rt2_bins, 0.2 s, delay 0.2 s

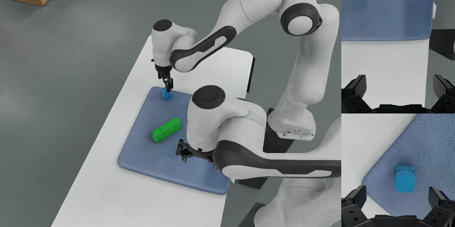R 575 -173 111, 1 -1 -100, -66 75 -1, 80. L 322 253 297, -2 0 -100, -100 -1 2, 85. Camera 296 645 1112, 17 -55 -82, -96 -29 0

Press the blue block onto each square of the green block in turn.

0 128 128 127 128 128 129 1 128 128 128 128 128 128 0
